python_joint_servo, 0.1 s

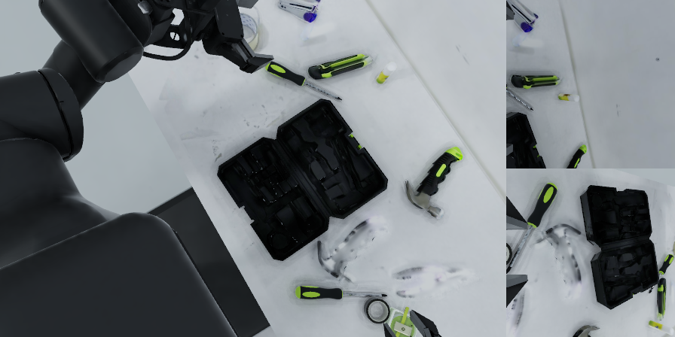R joints 19 -49 -7 -119 -3 19 74, 311 -253 150, 7 68 -73, 99 -12 -2, 46. L joints 24 19 29 -152 16 68 -30, 365 309 244, 80 -26 -55, -31 -95 1, 107. Camera 167 25 859, 8 14 -99, 86 -51 0
right.servo_j([0.335, -0.852, -0.117, -2.076, -0.060, 0.327, 1.287])
right.gripper.move(0.046)
left.servo_j([0.424, 0.324, 0.514, -2.651, 0.286, 1.187, -0.527])
left.gripper.move(0.107)

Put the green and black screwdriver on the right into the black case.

right.servo_j([0.231, -0.891, 0.016, -2.001, -0.018, 0.208, 1.348])
right.gripper.move(0.045)
